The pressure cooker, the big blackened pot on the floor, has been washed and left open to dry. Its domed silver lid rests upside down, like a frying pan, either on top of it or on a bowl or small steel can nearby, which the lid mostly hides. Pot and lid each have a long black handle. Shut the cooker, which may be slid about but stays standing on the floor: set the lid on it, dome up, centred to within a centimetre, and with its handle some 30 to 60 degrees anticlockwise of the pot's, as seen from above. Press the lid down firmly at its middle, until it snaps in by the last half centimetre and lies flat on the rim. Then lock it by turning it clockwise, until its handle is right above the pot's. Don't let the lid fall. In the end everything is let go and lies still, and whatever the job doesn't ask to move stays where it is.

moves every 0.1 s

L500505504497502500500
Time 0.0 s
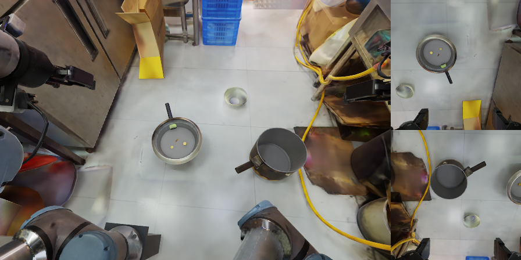C561 R596585314506588547400502510087 L425585332503588547401498511088

L500510507493503500500
L501514510490505500500
L501517512488506500500
L501515511489505500500
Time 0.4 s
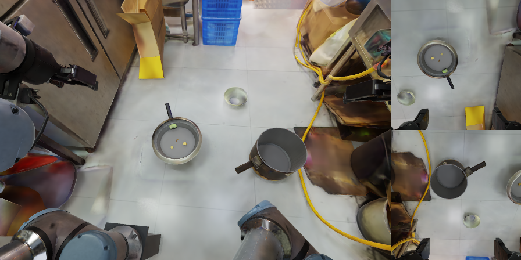C561 R596585314506588547400502510087 L425588334505591541401499514088

L500515512489505499500
L500516512489506499500
L500517513488506498500
L501518514488507498500
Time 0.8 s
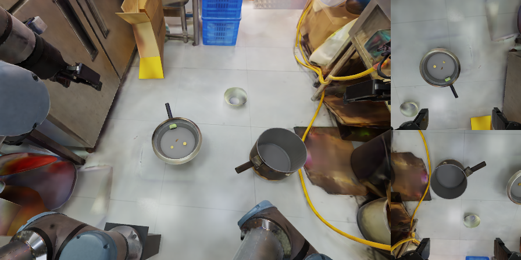C561 R596585314506588547400502510087 L425592337507595532402501519088

L501516512489506498500
L501516512489506497500
L501517512489506496500
L501518513489507495500
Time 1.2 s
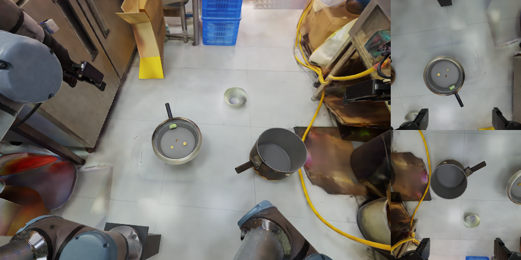C561 R596585314506588547400502510087 L426596339510597523403504523088

L501518514489507495500
L500516512490506496500
L500516512491506495500
L500517513491506494500
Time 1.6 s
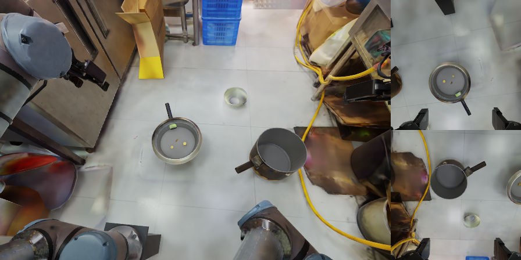C561 R596585314506588547400502510087 L426601343515598513405511528088

L501518513490507493500
L501518514490507493500
L501516512491506494500
L501516513491506493500
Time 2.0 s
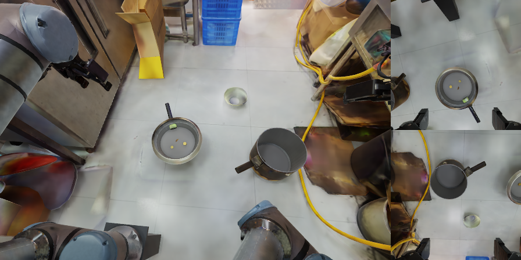C561 R596585314506588547400502510087 L426605346521598504407518532088

L501517513491506492500
L501518513491506492500
L501519514491507491500
L501517512492506492500
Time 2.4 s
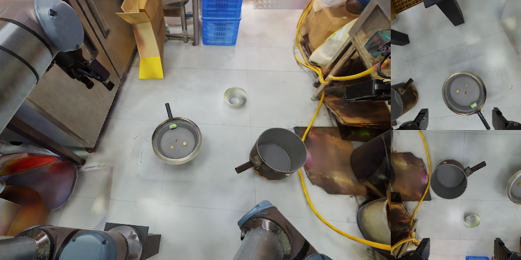C561 R596585314506588547400502510087 L426609349526596497410526534088

L501517513493506491500
L501517513493506491500
L501518513493506490500
L501519514493506489500
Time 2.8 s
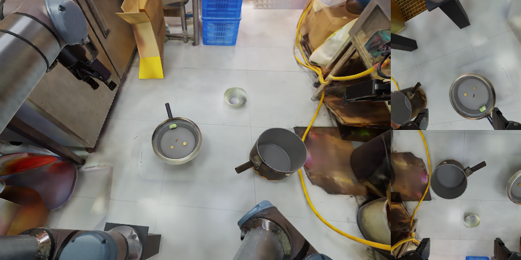C561 R596585314506588547400502510087 L427613352534593488414536537088

L501517512493505490500
L501517513494505490500
L501517513494504490500
L501518513494504489500
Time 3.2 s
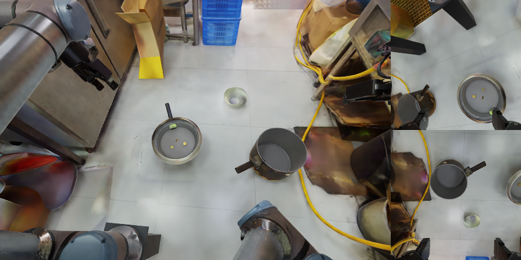C561 R596585314506588547400502510087 L427618355541589481419545539088

L501519513494504488500
L501518512495504489500
L501518513495504489500
L500518513496504488500
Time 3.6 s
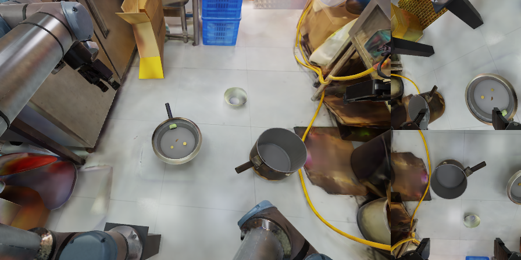C561 R596585314506588547400502510087 L428622358548584476425554539088

L500519513496504488500
L500519514496504487500
L501519513496503488500
L501519513496503488500
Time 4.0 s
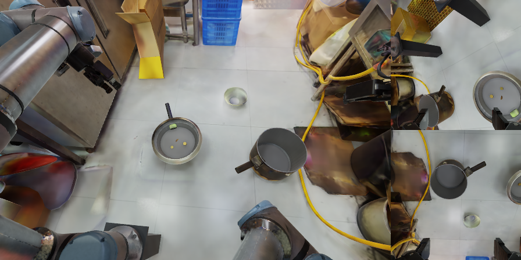C561 R596585314506588547400502510087 L428627361555578471432562539088

L501519513497503488500
L501519513497502488500
L501520513497502487500
L501520513497502487500
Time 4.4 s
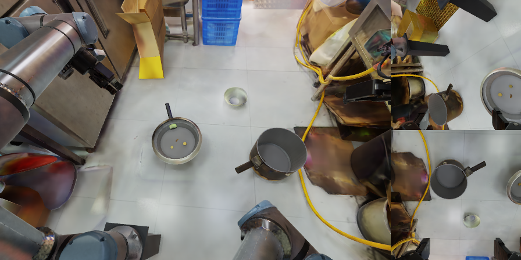C561 R596585314506588547400502510087 L428631364562571468440570539088

L501520513497502487500
L500520513498501487500
L500520513498501487500
L500520513498501487500
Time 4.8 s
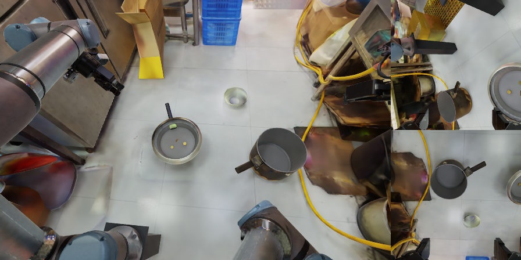C561 R596585314506588547400502510087 L428635367568564466447576538088

L500520513499501487500
L500516511499501490500
L500517511499500490500
L500517511499500490500
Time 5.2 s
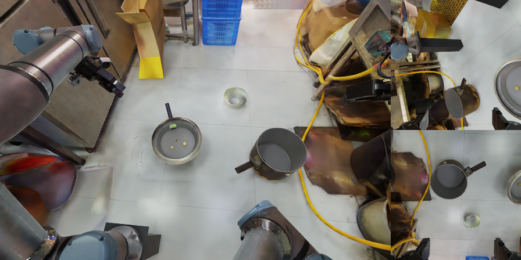C561 R596585314506588547400502510087 L428640370574557464455581537088

L501518511499499489500
L501520512500499489500
L501520512500499488500
L500518511500499490500
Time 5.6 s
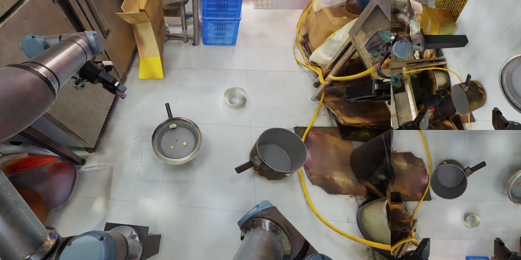C561 R596585314506588547400502510087 L429644372579550464462585536088

L500518511500499490500
L500519511500498490500
L500520511500498489500
L500521512500498489500
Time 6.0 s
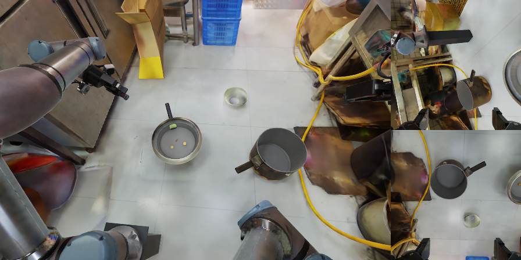C561 R596585314506588547400502510087 L429649375583543465469588536088

L500521512500498489500
L500520512501498489500
L500520511501497490500
L500521511501497490500
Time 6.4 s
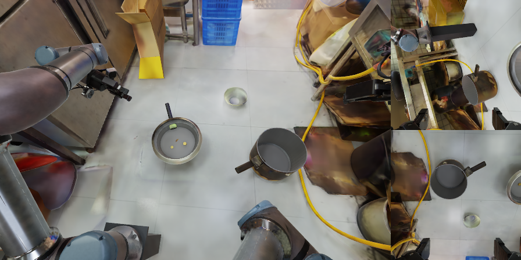C561 R596585314506588547400502510087 L429654378588534467478591536088

L500521511501497490500
L500522512501497490500
L500522512501497490500
L500522512501496490500
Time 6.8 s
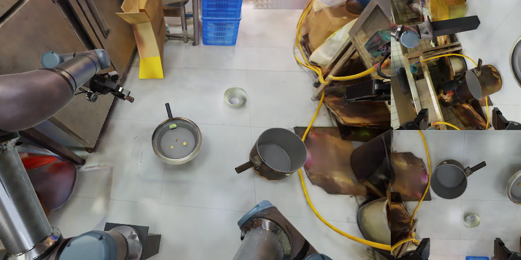C561 R596585314506588547400502510087 L429658380591528469484592536088

L500519510501497492500
L500519510501496492500
L500520510501496493500
L500521510501496493500
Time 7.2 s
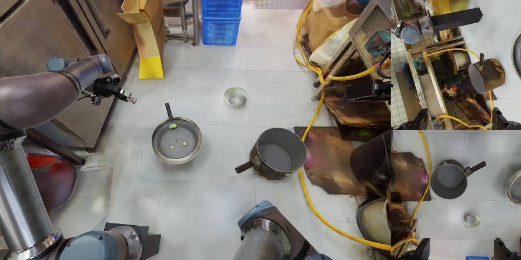C561 R596585314506588547400502510087 L429664383594521472490593536088

L499522510501496492500
L499522510501496492500
L499522511502496492500
L500523511502496492500
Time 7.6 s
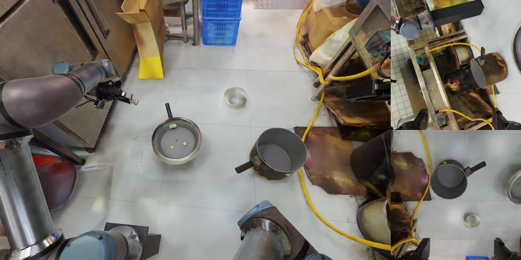C561 R596585314506588547400502510087 L429668385596516475494593537088

L500519509502496494500
L500519509501496494500
L500519509501496495500
L499520509501496494500
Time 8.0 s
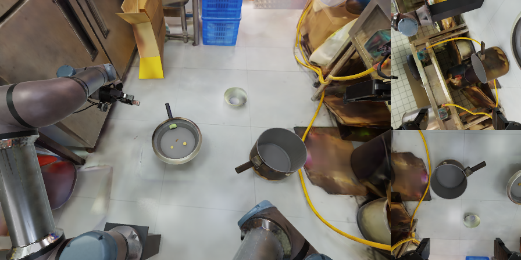C561 R596585314506588547400502510087 L429674387597510479498593538088

L499522510501495494500
L499523510502495494500
L500523510502495494500
L500523510502495494500
